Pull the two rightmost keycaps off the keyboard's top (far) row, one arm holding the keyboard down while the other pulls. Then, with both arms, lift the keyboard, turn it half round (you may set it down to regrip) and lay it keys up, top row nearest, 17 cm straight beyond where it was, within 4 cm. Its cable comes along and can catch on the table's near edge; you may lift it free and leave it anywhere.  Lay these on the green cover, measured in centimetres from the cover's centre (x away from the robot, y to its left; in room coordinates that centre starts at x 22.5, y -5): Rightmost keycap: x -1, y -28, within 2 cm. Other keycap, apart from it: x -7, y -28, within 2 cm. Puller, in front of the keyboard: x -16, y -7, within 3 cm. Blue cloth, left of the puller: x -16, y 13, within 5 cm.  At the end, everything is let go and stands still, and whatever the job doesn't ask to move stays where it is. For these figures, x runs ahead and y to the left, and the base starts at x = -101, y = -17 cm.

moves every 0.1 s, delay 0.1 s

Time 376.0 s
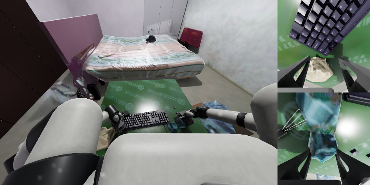C546 R591673328501600500469500595065e609558268 L457665315502600501569499428083e417579258

R515499505
R507499502
R505500501
R506500501
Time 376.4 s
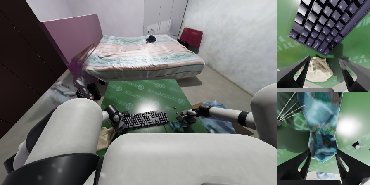C546 R596672330502600500470500595065e609558268 L457665315502600501569499428083e417579258

R506500501
R504500501
R503500501
R504500501
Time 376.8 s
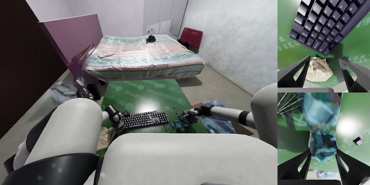C546 R599672331502600500470500595065e609558268 L457665315502600501569499428083e417579258

R502501499
hold
R498500498
R497500499
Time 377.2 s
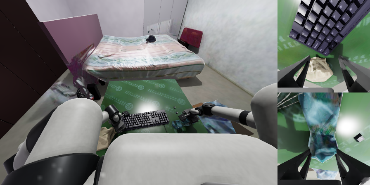C546 R601672332501600501471500596065e609558269 L457665315502600501569499428083e417579258

R497500498
R498500499
hold
hold
